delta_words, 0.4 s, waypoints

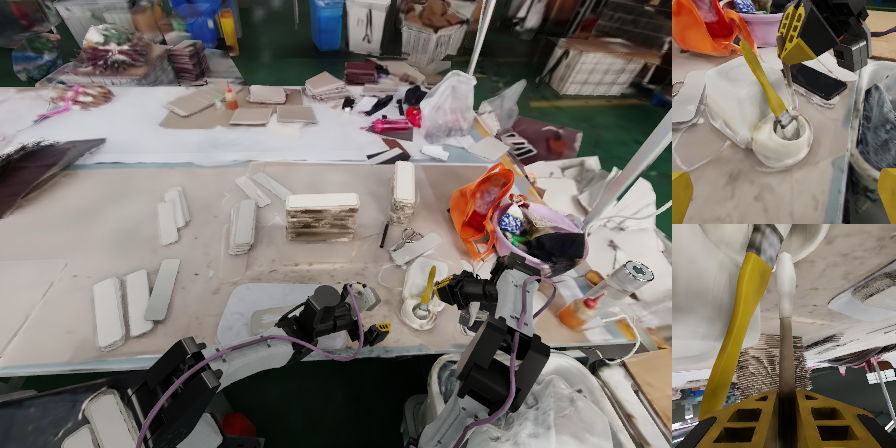R 297 716 425, -64 64 42, -66 -19 -73, 9. L 117 694 353, 88 29 38, 40 -2 -92, 94. Camera 879, 2 73 68, 100 -2 0

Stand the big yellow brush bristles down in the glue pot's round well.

R left 28 down 21 near 3 tipnear 1 ccw 1 tipleft 1 close 9 L left 2 near 7 tipaway 1 cw 1 open 1
